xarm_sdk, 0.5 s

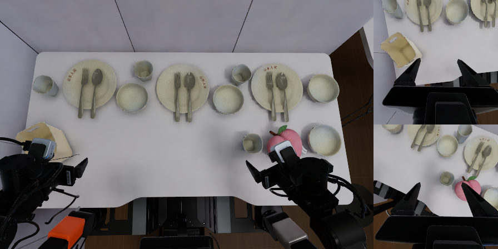R 213 -231 211, 60 29 -74, 43 -90 -1, 93. L 201 307 210, 57 -7 -82, -12 -99 0, 93. Camera 152 -2 850, 23 -2 -97, 1 -100 2
right.set_servo_cartesian([213.5, -230.9, 210.7, -179.5, -42.0, 25.0])
right.set_gripper_position(841)
left.set_servo_cartesian([200.8, 307.0, 210.0, 180.0, -35.0, -6.6])
left.set_gripper_position(845)

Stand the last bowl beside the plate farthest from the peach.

finish()
